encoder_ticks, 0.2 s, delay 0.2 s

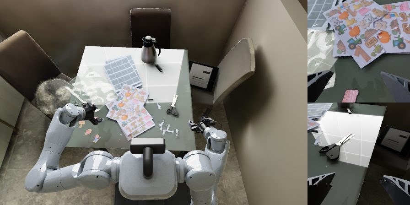R joints -119 -79 124 -134 -1 50 49, 352 -294 89, 76 25 -60, 28 -96 -3, 79. L joints 110 -23 -109 -110 -17 33 -59, 394 324 101, 43 -40 -81, -83 -54 -17, 79. Camera -133 -20 1183, 49 0 -87, 0 -100 0
696,1149,3454,522,2032,2612,2611,79,3300,1790,806,797,1860,2420,1377,79

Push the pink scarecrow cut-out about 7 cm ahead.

696,1149,3454,522,2032,2612,2611,79,3397,2043,890,812,1750,2407,1451,79
